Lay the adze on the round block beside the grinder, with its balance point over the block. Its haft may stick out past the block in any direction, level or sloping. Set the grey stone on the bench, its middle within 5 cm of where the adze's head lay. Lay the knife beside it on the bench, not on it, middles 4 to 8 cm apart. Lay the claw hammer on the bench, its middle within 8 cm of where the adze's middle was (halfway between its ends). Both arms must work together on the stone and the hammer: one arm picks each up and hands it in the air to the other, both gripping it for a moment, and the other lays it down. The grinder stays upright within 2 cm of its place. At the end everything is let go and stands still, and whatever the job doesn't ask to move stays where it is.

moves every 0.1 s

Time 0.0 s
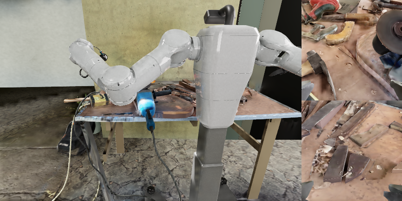C520 R694551511453557568583501556079e683533405 L444551489533559573591501458079e474536387

L499501502499501501500e498499502
L498505508498503503500e492494506
L497509516496506506500e485488512
L496514522493508508500e478482519
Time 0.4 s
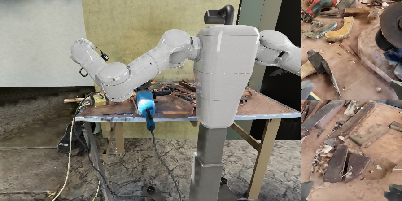C520 R694551511453557568583501556079e683533405 L443554494533565569588505453079e470533391

L494518527490510511500e474477526
L493523530488513514500e472473534
L493525533488515516500e473469540
L493526533487516517500e476467545
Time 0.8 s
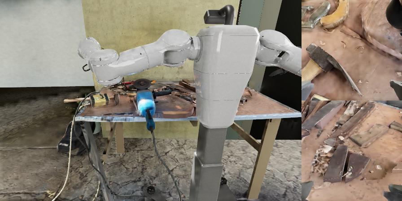C520 R694551511453557568583501556079e683533405 L440563507529581551575514435079e459521406

L492527532485517518500e480466550
L490525531485517520500e485466554
L489522530486517521500e492467553
L489519528487518521500e497470553
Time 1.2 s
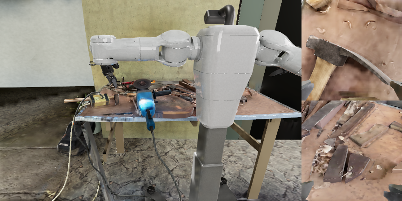C520 R694551511453557568583501556079e683533405 L435572520512596527550518415079e454508427

L490515527488518520500e503473552
L488508524489516519500e507475547
L489503522491513517500e509480541
L492502519493511514500e510485534
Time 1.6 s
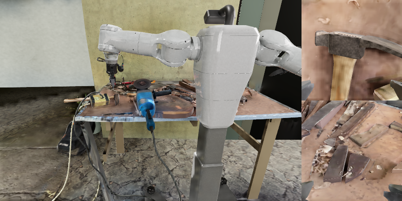C520 R694551511453557568583501556079e683533405 L431575530491599513525515404079e456498445

L494501514494509510500e508490525
L496501508496505506500e506495515
L498501503499502502500e502498506
hold
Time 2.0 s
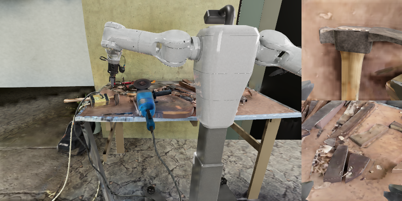C520 R694551511453557568583501556079e683533405 L430575533484598510518512402079e458496451

hold
hold
hold
L500506501500500500475
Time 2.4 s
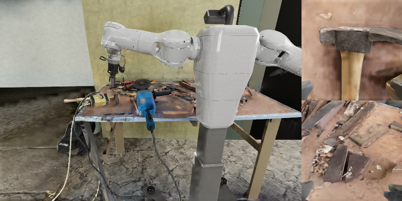C520 R694551511453557568583501556079e683533405 L430575534484598510518513402072e458496451

L499512501500500500475
L498515500499501500487
L498515500
L498515500
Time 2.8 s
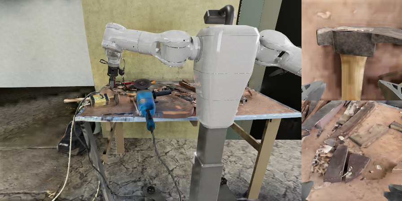C520 R694551511453557568583501556079e683533405 L429581534484598510517513402054e458497453

L498516500
L499510500
L499510500
L499513501
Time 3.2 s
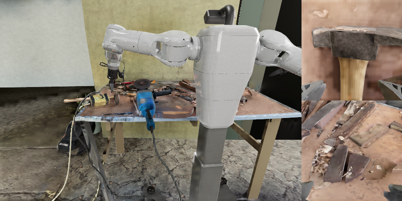C520 R694551511453557568583501556079e683533405 L428585534484598510517513402054e459499455

L498515500
L498515500
L498515501
L498516501
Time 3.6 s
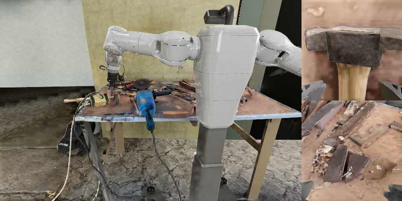C520 R694551511453557568583501556079e683533405 L427591535485598510517513402054e459500457

L498516500
L498515500e505498510
L499513500e505497510
L496510499
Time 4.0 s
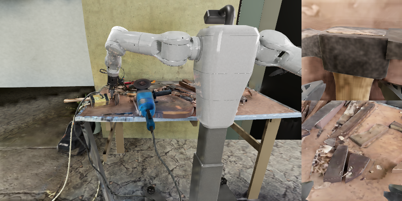C520 R694551511453557568583501556079e683533405 L427597536485598510517513402054e461501460

L498508500
L499506500
L500503500500501500460
L501501500500501500460
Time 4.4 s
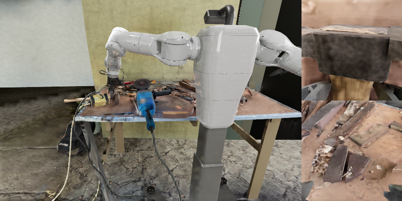C520 R694551511453557568583501556079e683533405 L426599536484598510517513402042e461501461

L501500500500500500460e502496503
L500500500500500500460
L500500500499500501460
L502491501
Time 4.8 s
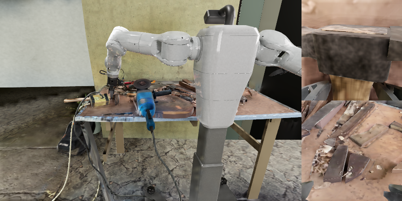C520 R694551511453557568583501556079e683533405 L427598535484598509517512402042e462500461

L503482501
L504463505
L504450506
L507446503
